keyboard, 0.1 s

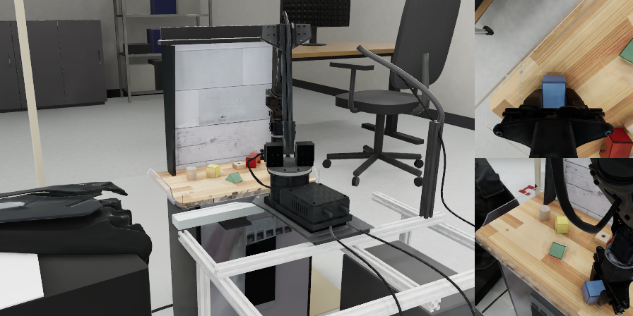R 108 412 1252, 1 100 0, -95 1 31, 28. Camera 436, 0 29 96, 100 1 0

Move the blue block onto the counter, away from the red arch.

> f1 x13
